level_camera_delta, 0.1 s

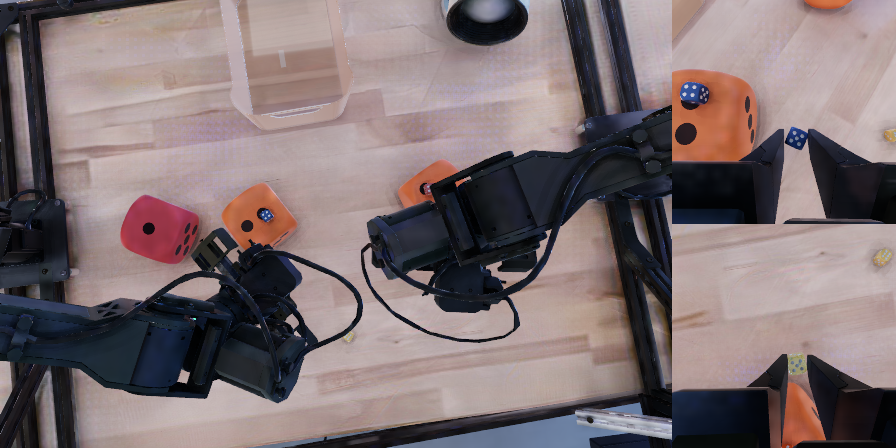R 131 610 6, -1 97 -26, -100 0 3, 15. L -77 615 -18, 37 87 33, 65 1 -76, 16. Camera 703, -1 100 9, 100 1 0

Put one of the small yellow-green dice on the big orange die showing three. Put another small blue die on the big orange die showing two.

R512471558500517500485 L467470539500506500484
